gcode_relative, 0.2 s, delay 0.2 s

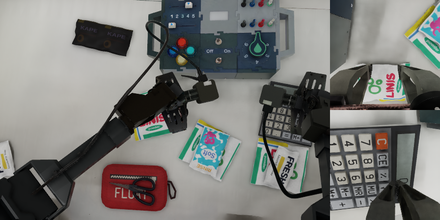R 405 -441 65, 22 -7 -97, 95 -20 23, 0. L 380 -112 68, 0 -1 -100, -96 -27 0, 47. Camera 297 -187 860, 9 13 -99, 4 -99 -13

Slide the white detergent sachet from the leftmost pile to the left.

T2 G91 G1 X-0.7 Y0.5 Z-4.8 A0.1 B0.4 C0.1 S46.3
